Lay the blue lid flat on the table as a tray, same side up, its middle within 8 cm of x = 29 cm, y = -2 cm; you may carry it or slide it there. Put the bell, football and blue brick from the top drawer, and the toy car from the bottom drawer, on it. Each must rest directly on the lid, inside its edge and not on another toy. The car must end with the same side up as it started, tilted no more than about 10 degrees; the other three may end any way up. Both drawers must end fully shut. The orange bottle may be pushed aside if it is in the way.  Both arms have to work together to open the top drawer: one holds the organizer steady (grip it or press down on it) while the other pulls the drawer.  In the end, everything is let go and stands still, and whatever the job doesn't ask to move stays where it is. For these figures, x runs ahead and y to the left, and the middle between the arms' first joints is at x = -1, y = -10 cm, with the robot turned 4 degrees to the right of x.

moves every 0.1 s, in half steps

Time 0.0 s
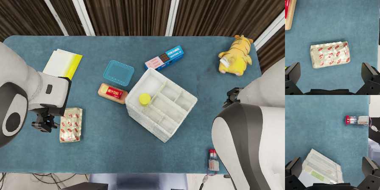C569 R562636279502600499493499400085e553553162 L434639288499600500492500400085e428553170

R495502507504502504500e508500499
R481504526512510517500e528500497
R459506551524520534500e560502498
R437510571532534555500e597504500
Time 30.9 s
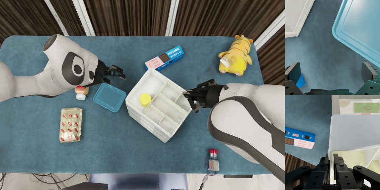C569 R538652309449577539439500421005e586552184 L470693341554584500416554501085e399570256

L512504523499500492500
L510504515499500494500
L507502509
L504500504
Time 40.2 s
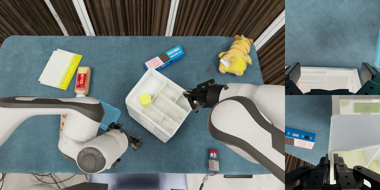C569 R538652309449577539439500421005e586552184 L486696282522590537417497556085e379576244

L558496476514510484500e488544535
L554496474510510483500e487542533
L549498473507510485500e487540532
L543500471505508485500e489538527
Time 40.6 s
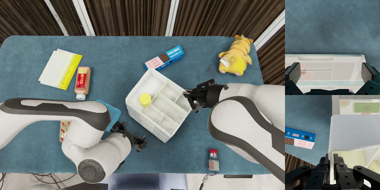C569 R538652309449577539439500421005e586552184 L492694284529584546419496558085e379578246

L537502470501508488500e489536525
L533506466497508490500e488534523
L527508465495506494500e488532519
L522510463493506495500
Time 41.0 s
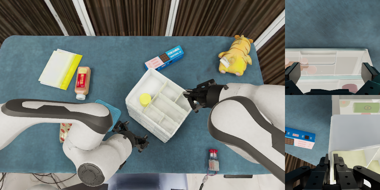C569 R538652309449577539439500421005e586552184 L494693284531582549419496558085e378579247

L520510464491506495500
L520510464491506495500
L518512464492506497500
L517510468494506497500
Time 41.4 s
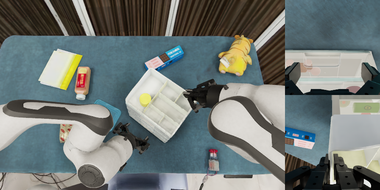C569 R538652309449577539439500421005e586552184 L494694282532582547419498559085e378580248

L514506478496504498500
L507502491
hold
L496500504
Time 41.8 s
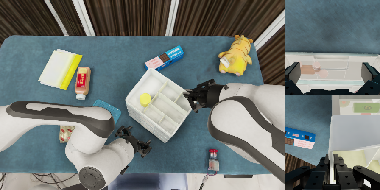C569 R538652309449577539439500421005e586552184 L497694279535582545420501560085e377583250

L494500505
L494500505
L494500505
L494500505
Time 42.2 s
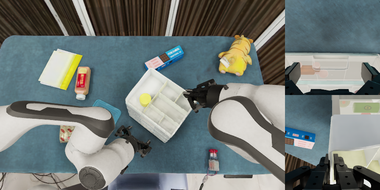C569 R538652309449577539439500421005e586552184 L497694279534582545420500560085e377583250

L494500505
L494500505
L496500502
L496500502
hold
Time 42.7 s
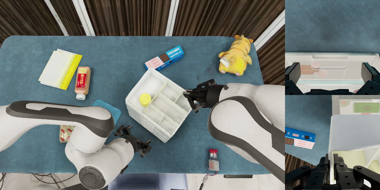C569 R538652309449577539439500421005e586552184 L496694279534582545420500560085e377583250

hold
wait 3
L504512504498502500460
L509524507498502500460
L513534511498502500460
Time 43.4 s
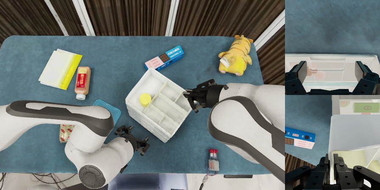C569 R538652309449577539439500421005e586552184 L495696280533583545420500560060e377584251

L522540514500502500473
L530540515502504498489e538520558
L536538514e538524558
L533526511503502494500
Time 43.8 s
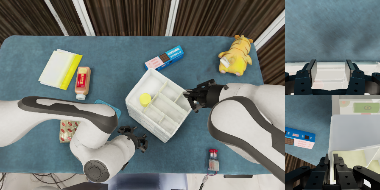C569 R538652309449577539439500421005e586552184 L496701282532584544421498561041e380585255

L533520513501500494500
L532516513501498492500
L527510511501498492500
L529508511501498492500e517518526
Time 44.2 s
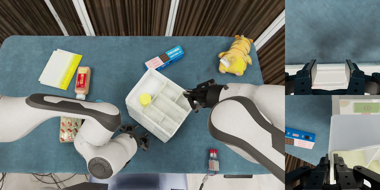C569 R538652309449577539439500421005e586552184 L498704284532584544422497562041e383586259

L531506511501498492500e517518526
L533506511501498492500
L533506511501498492500
L535506512499498492500
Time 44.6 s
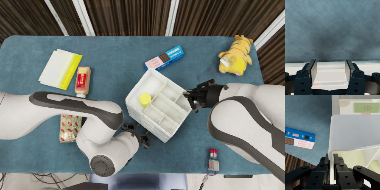C569 R538652309449577539439500421005e586552184 L499704286532584545422497562041e385586260

L533506511499496490500
L529504505499496490500
L526504501499498490500e510516519
L526504501499498492500
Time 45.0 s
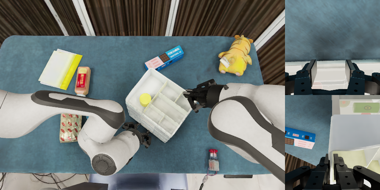C569 R538652309449577539439500421005e586552184 L500704287532584545421497562041e386586261

L526504501499498492500
L526502501499498492500
L524502503499498492500
L523500504501500494500
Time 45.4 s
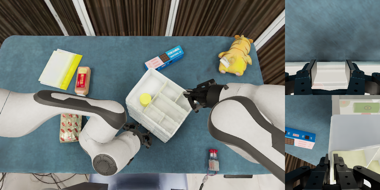C569 R538652309450577539439500421005e586552184 L501705286532584544420498561041e387586262

L519498506501502494500
L519498506501502494500
L519498506
L519496506
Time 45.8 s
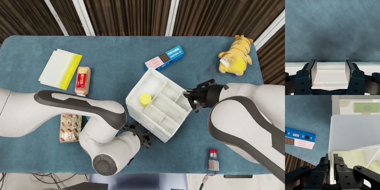C569 R538652309450577539439500421005e586552184 L501705286532584544421499561041e387586262

L519496506
L519496506
L519496506
L519496506
L519496506
L519496506
L519496506502502496540
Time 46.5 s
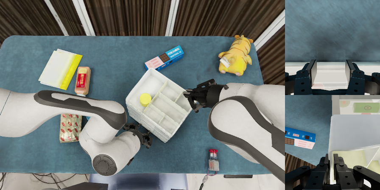C569 R538652309450577539439500421005e586552184 L501705286533583544420499561042e387587263

L519496506502502496540
L517496506502502496540
L509496509502500498530
L501496512502498498518
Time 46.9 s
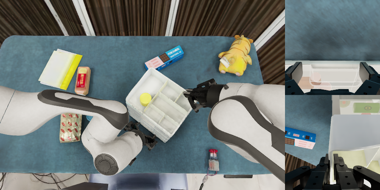C569 R538652309450577539439500421005e586552184 L504705286535583543421501562082e388588264

L493496511502498500505
R498504498 L491496509
R498504498 L491496507
R498504498 L491496507
R498504498 L491496507
R498504498 L491496507
R498504498 L491496507
R498504498 L491496507
R498504498 L491496507
R498504498 L491496507
R498504498 L491496507
R498504498 L491496507
R498504498 L491496507
R498502498 L491496507
R498502498 L491496507
R498504498 L491496507
R498504498 L491496507
R498504498 L491496507
R498502498 L491496507
R498504498 L491496507
R498504498 L491496507
R498502498 L486494501504498502460
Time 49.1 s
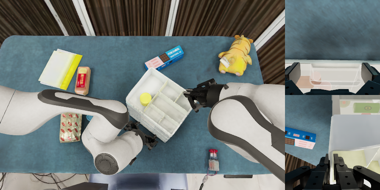C569 R538652309450577539439500421005e586552184 L504705286535583543421501562084e387589264

R498502498 L481494496502498502460
R498504498 L477492488502498502460
R496504496 L474492485502498502464
R495502494 L476492486502498502480
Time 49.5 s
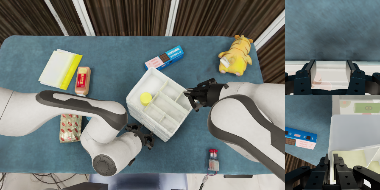C569 R539652309450577539439501421005e586551184 L503705285536582544422501562038e386589263

R495504494 L475494489502496504490
R495504494 L476496486e498476482
R495504494 L482498480
R495502494 L483500476
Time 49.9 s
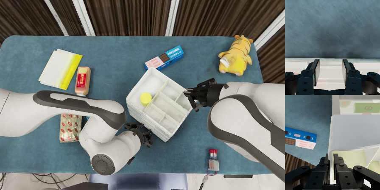C569 R539652309450577539439501421005e586551184 L503704287536582545421501561033e385588263

R495502494 L488502479
R495504494 L490502485
R495504494 L493504493
R495502494 L496504500
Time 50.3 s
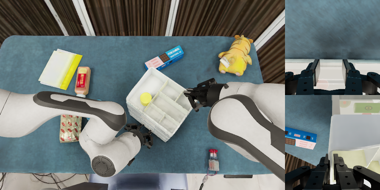C569 R539652309450577539439501421005e586551184 L503704286536582545421501561033e385588263

R495504494 L498504504
R495504494 L503506508
R495504494 L503506506
R495504494 L504506502e525482507
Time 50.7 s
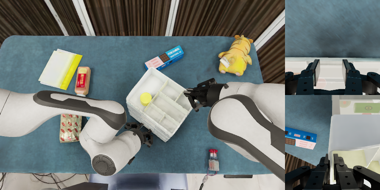C569 R539652309450577539439501421005e586551184 L503704287536581546421500561033e386588263

R495502494 L504506498e525482505
R495502494 L502506496
R495504494 L499508494
R495504494 L497508494
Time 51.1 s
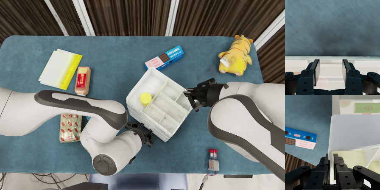C569 R539652309450577539439501421005e586551184 L503704287536581546421500561033e386588263

R495502494 L496508496
R495504494 L494508497
R495502494 L494506499
R495504494 L496504498
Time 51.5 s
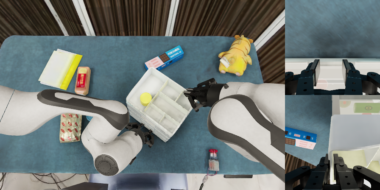C569 R539652309450577539439501421005e586551184 L503705287534582546421499561033e389587264

R495502494
R495504494
R495504494
R495502494 L500500500498500498540
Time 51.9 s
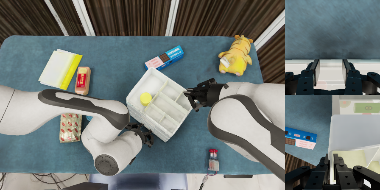C569 R539652309450577539439501421005e586551184 L503705287534583545421499561033e389585264

R495504494 L502500500498500498540
R495504494 L502500500500500498540
R495504494 L500498500500500498539
R498504496 L502496502502502500530
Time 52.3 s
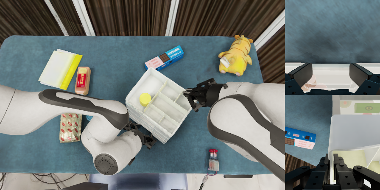C569 R538652309450578539439500420005e586551185 L502706286533584544420500561057e390586264

R500504496 L507488507504502498528
R504504500 L507486509504502498520
R506504499 L503492506502500498505
R504502500 L499494508
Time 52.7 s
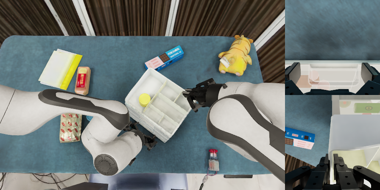C569 R538652309450578538440500420005e585551185 L503705286534583544421501561085e389586264

R504502500 L499496510
R504502500 L499496510
R504502498 L499496510
R504502498 L501498506
R504502498 L502498504
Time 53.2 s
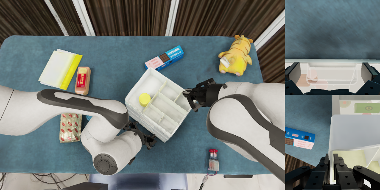C569 R538652309450578538440500420005e585551185 L503705286534583544421501561085e389586263

R504502498 L502500504
R504502498 L502500504
R504502498 L502500504
R504502498 L502500504
R504502498 L502500504
R504502498 L502500504
R504502498 L502500504
R504502498 L502500504
R504502498 L502500504
R504502498 L502500504
R504502498 L502500504
R504502498 L502500504
R504502498 L502500504
R504502498 L502500504
R504502498 L495498494502500500460
R504502498 L491496489502500500460
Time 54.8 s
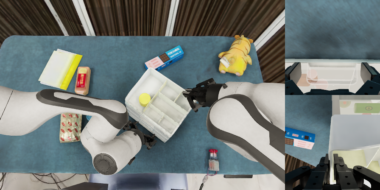C569 R538652309450578538440500420005e585551185 L503705286535583544421501561076e388586263

R504504498 L486496483502500500460
R502504498 L486500485502500502474
R500502496 L489504489500500502489
R500502496 L494508481
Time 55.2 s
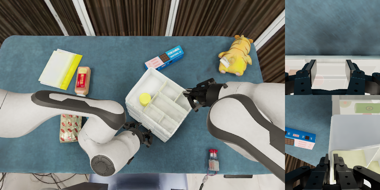C569 R538652309450578538440500420005e585551185 L501703287535582546420499560042e386586261

R500502496 L500512478
R500502496 L502512482
R500502496 L505514485
R500502496 L507514489
R500502496 L511514493e526494515
R500502496 L514516495e530494517
R500502496 L511516493
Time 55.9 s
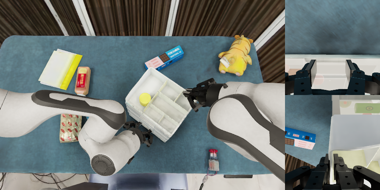C569 R538652309450578538439500420005e585551185 L502703288535581547420500560042e386586262

R500502496 L511516493
R500502496 L511516493
R500502496 L511516493
R500502496 L511516493
R500502496 L511516493
R500502496 L511516493
R500502496 L511516493
R500502496 L511516493
R500502496 L509514491
R500502496 L509512491
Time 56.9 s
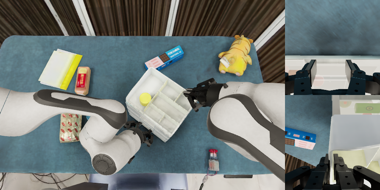C569 R538652309450578538439500421005e585551185 L502703288535582546420499560042e387586262

R498502496 L507510491
R498502496 L507510491
R498502496 L507510491
R498502496 L507510491
R498502496 L507510491
R498502496 L507510491
R498502496 L507510491
R498502496 L507510491
R498502496 L507510491
R498502496 L507510491496502500524
R498502496 L507510491496502500524
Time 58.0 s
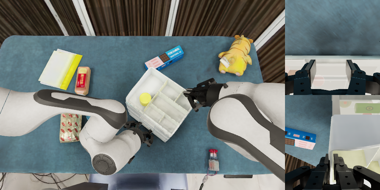C569 R538652309450578538439500421005e585551185 L503704288535582546421500561048e387586262

R498502496 L507510491496502500523
R498502496 L499508494498500502514
R500502496 L499504492498500502512
R500502496 L499504492498500502512
R500502496 L499504492498500502512
R500502496 L499504492498500502512
R500502496 L499504492498500502512
R500502496 L499504492498500502512
R500502496 L499504492498500502512
R500502496 L499504492498500502512
R500502496 L499504492498500502512
R500502496 L499504492498500502512
R500502496 L499504492498500502512
R500502496 L499504492498500502512
R500502496 L499504492498500502512
R500502496 L499504492498500502512
R500502496 L499504492498500502512
R500502496 L499504492498500502512
R500502496 L499504492498500502512
R500502496 L499504492498500502512
R500502496 L499504492498500502512
R500502496 L499504492498500502512
R500502496 L495504486498500502512
R500502496 L490502481498500502512
R500502496 L485502473496500502512
R500502496 L478502466496500502512
R500502496 L471502457496500502512
R500502496 L464504447494500505512
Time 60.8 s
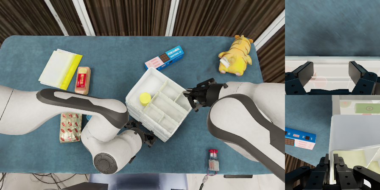C569 R538652309450578538439500421005e585551185 L503704288535582545421500561054e388586263

R500502496 L458504440492500505512e501456468
R500502496 L453504433492500505512
R500502496 L450506429493500507512
R500502496 L448506425493498507512
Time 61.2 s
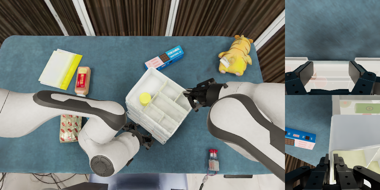C569 R538652309450578538439500420005e585551185 L501704285535583544421500562054e388584261

R500502496 L448508425491498507512
R500502496 L448508425491498507512
R500502496 L448508425491500507512e510446459
R500502496 L448508425491498507512e512444459
